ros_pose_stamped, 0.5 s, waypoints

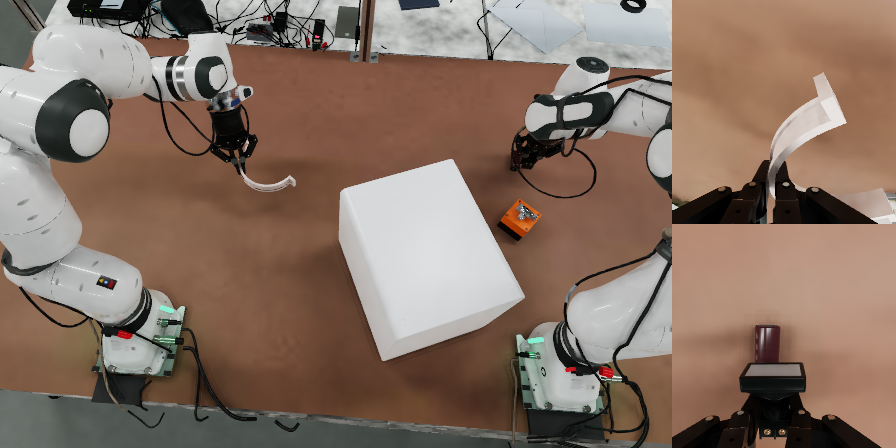R 532 -490 77, -1 0 -100, -9 -100 0, 27. L 402 325 123, -45 -16 -88, 38 -93 -3, 9. Camera -229 21 1134, 43 3 -90, 8 -100 1
right_pose: {position: {x: 0.5321, y: -0.4904, z: 0.0766}, orientation: {x: -0.999, y: 0.045, z: 0.006, w: 0.000}}
right_gripper: {position: 0.0274}
left_pose: {position: {x: 0.4023, y: 0.3252, z: 0.1232}, orientation: {x: 0.950, y: 0.189, z: -0.245, w: 0.035}}
left_gripper: {position: 0.0088}

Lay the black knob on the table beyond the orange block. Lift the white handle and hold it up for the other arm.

right_pose: {position: {x: 0.5136, y: -0.5673, z: 0.0677}, orientation: {x: -0.998, y: 0.069, z: 0.002, w: 0.002}}
right_gripper: {position: 0.0002}
left_pose: {position: {x: 0.4533, y: 0.2281, z: 0.1382}, orientation: {x: 0.940, y: 0.221, z: -0.252, w: 0.060}}
left_gripper: {position: 0.0003}
